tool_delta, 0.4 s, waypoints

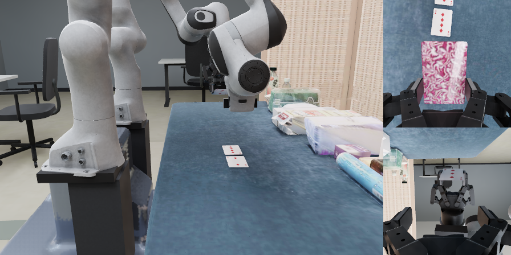R 128 135 996, -1 16 99, -100 0 -1, 85. L 107 191 1173, 1 92 -40, -99 -4 -11, 53. Camera 366, 0 28 96, 100 1 0

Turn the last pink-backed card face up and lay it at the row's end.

R460498517500452500499 L572491427496557508460
